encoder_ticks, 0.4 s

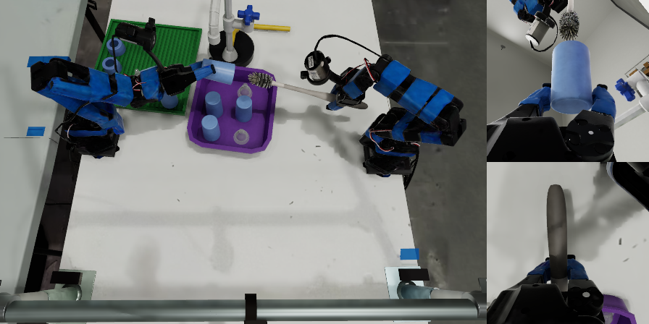R joints 41 -48 51 72 129, 83 -201 82, 17 21 -96, -99 7 -15, 11. L joints -20 -21 70 -58 131, 92 72 174, 31 -93 18, 78 14 -61, 38. Camera -276 -11 672, 33 0 -94, 6 -100 2
2520,1506,2624,2867,3511,11,1824,1805,2848,1382,3539,38

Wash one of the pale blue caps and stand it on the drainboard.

2495,1570,2575,2871,3493,0,1824,1805,2848,1382,3541,0
